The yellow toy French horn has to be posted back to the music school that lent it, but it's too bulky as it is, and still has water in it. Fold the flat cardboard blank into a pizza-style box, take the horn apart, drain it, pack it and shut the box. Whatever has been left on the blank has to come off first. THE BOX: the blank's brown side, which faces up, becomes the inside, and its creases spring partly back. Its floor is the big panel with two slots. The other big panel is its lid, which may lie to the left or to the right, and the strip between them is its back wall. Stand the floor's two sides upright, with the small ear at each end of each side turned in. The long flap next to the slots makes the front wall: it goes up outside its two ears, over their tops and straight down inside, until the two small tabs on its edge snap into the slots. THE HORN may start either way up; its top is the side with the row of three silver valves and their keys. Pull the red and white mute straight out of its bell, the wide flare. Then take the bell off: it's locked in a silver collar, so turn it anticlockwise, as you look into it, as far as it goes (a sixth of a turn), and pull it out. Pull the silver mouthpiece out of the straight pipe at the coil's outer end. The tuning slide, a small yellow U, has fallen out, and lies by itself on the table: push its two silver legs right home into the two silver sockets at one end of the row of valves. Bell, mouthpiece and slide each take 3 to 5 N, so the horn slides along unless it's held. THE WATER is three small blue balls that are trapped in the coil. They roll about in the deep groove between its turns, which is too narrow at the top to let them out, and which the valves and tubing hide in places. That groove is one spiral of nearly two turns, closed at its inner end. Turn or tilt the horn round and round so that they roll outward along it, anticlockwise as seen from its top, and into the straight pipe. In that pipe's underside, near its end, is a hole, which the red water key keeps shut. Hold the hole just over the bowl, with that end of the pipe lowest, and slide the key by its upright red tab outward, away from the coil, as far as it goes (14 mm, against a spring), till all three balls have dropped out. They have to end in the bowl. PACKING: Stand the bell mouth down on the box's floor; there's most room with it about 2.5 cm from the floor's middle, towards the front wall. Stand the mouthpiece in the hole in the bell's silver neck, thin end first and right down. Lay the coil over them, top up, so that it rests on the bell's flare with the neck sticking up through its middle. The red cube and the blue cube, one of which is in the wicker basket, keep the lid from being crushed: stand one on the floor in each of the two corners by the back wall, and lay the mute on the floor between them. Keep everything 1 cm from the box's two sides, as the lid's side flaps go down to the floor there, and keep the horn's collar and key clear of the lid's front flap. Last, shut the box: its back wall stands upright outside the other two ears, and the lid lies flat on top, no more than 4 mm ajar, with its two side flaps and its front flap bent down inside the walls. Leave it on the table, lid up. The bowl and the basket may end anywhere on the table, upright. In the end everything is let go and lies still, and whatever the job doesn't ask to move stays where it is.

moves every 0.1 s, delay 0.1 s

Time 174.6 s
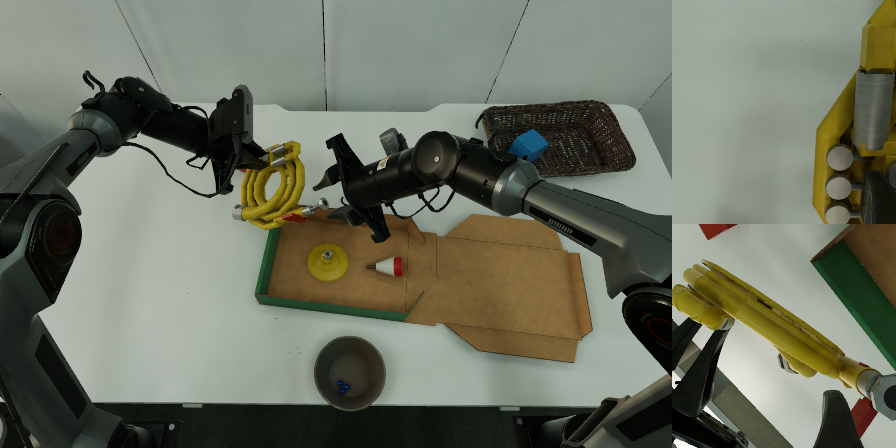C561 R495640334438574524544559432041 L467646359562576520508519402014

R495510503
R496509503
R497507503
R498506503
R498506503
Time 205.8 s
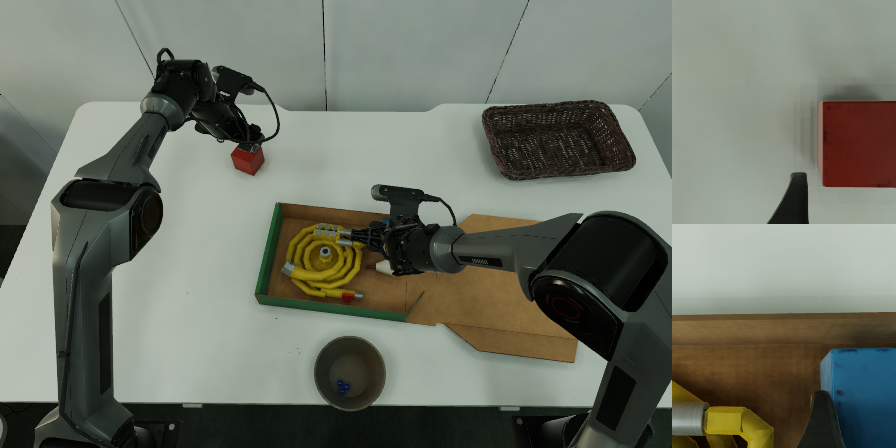C561 R528679340506585553599501487051 L449667388512595529590502456074

R500500499 L503513504500501498500
R500500498501500501490 L504527508
L505536510
L504539512500502499500
R498498500500499501514 L503528511
R497497500500499501509 L502517509
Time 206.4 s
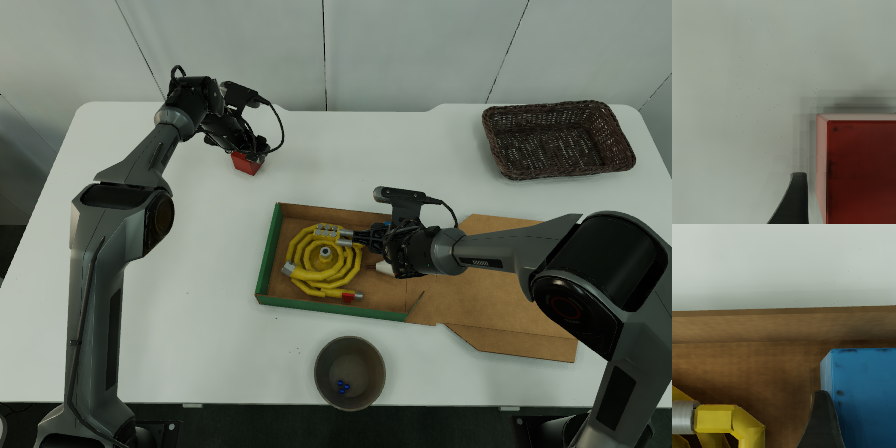C561 R529680339506584553599502486052 L451679390514596526590499457074

R498498500500499500505 L501506506
R498498500 L500500505
R498498500 L500498505
R498498500 L500498504
R498483497 L500498504502501500462
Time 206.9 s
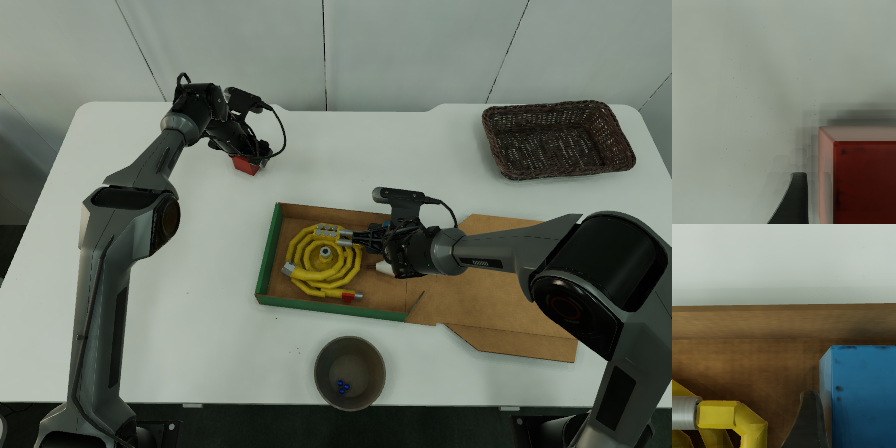C561 R528680339506585553599501488059 L451682391514596526590499456074

R499469494 L500498503502501500462
R500470494 L500499503502501500476
R504468492 L500499502501500500487
R506465491 L500499501501500500487
R506473492 L499500499500500500487
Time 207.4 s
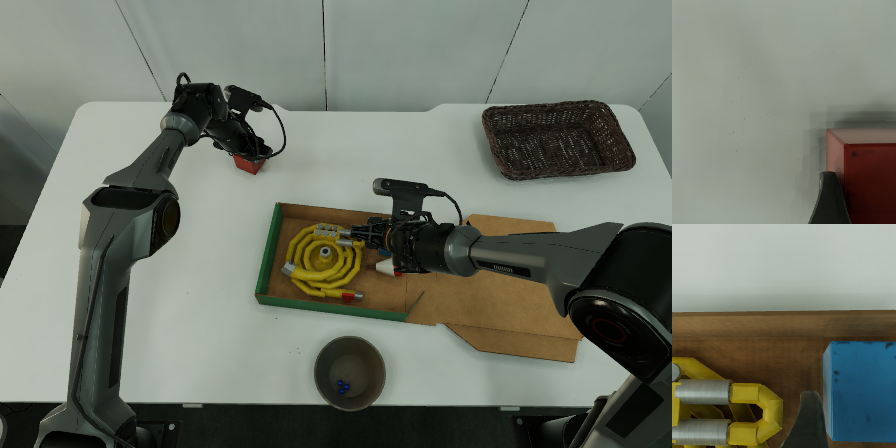C561 R527669337504584553599503488059 L451682392514595528589499455050

R518488490498501500495
R531501488496500501495
R541507485494500502500
R544509484494500503495 L500490499
R542509484494500503495 L499481499
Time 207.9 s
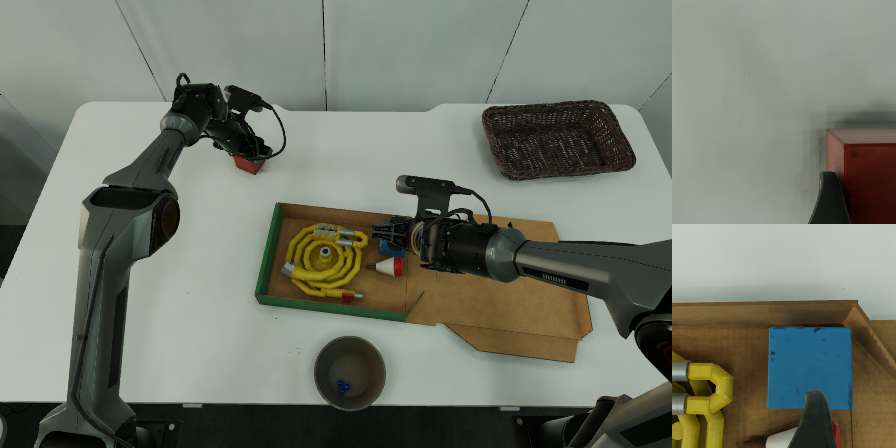C561 R537664332503586550599503488054 L451682392515595528589499455050

R542509484495499503500 L499472498501500500490
R529507489496499502500 L499472500
R529507488496499503495 L500467502503499500490
R533507487496499503495 L499468501
R539508485495499504500 L499467499
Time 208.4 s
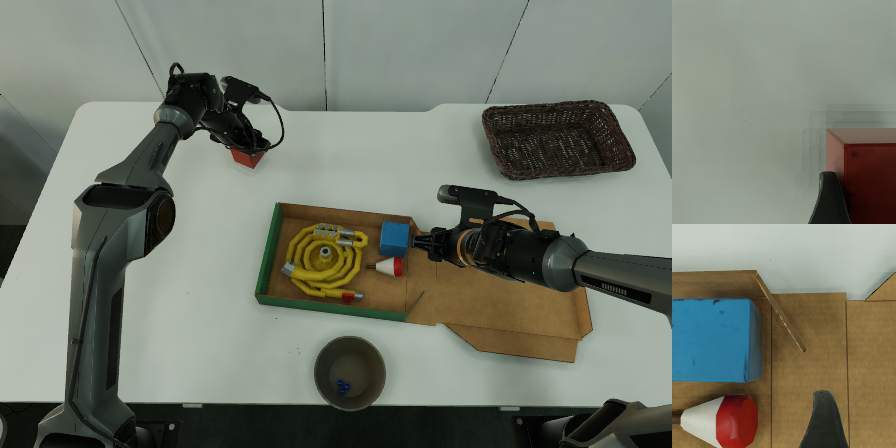C561 R552667327500589545599506488048 L451675392515595528589499455050

R529507488496499502500 L499471500502499500490
R528506488496499503495 L499478501
R532506487496500503495 L499486502
R539507485496499503500 L499492502
R528506488497499503500 L499494501
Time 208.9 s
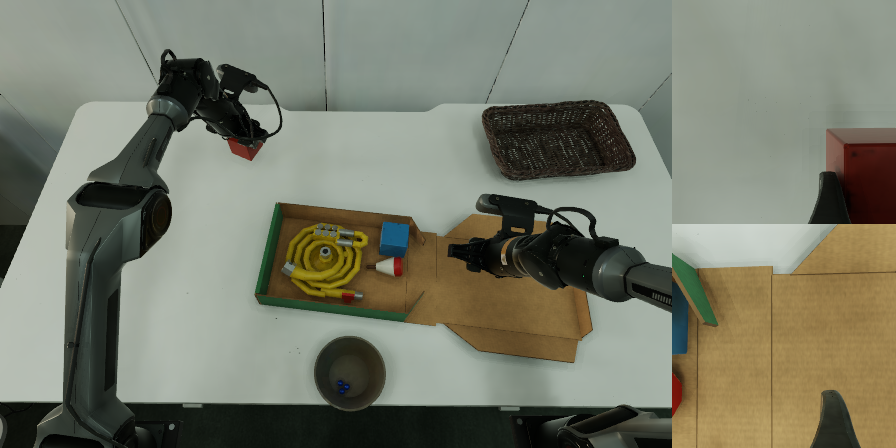C561 R566669322496592539599509488042 L451668392515594529589499455050

R528506489497499503495 L499495501
R532506488497499503495 L499495501
R539507486496499503500 L500496501
R528506487496499502500 L500497501
R528507485495499503494 L500497500
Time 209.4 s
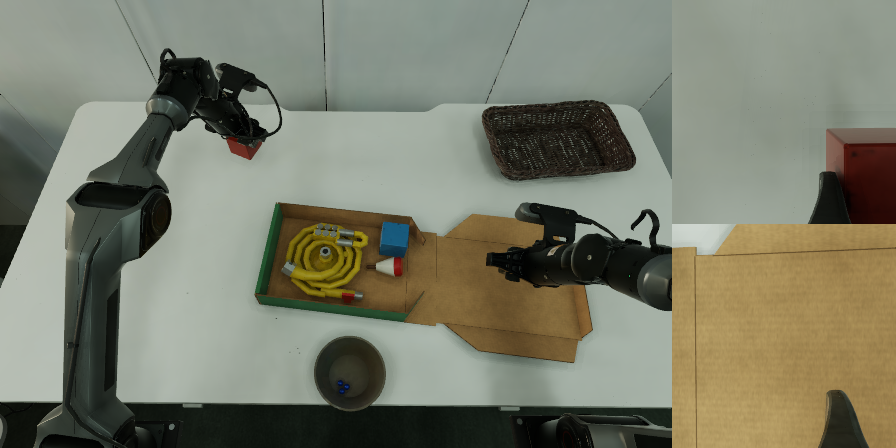C561 R580670318493593535599512488038 L451668392515594529590500456050

R532508483495500503494 L500498500
R538509480494499504500
R526508484495499504500
R526508484494499504495
R530508485494499504495
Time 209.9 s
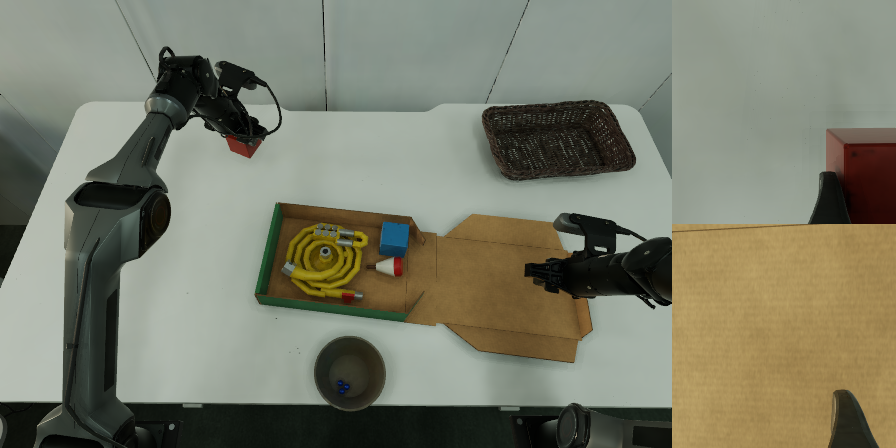C561 R592672313491594532598514488033 L451667392515594530590500456050

R535508484494499504500
R527507487495499504500
R522507488495499504495
R519507489495500504495
R518506490496500504500
